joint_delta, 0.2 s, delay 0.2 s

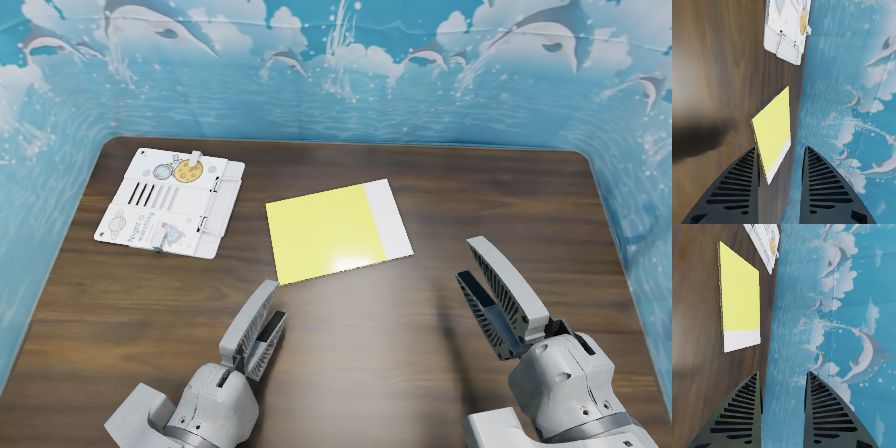R joints -126 -66 6 -141 -41 -28 -2, 466 -218 178, 91 27 -32, 31 9 95, 59. L joints 116 0 18 -130 -87 0 20, 425 36 93, 87 -26 -41, 44 7 90, 59. Camera 334 -60 563, 43 2 -90, 4 -100 -1

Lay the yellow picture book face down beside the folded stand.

R500500500500500500500502 L514504502475502501513501
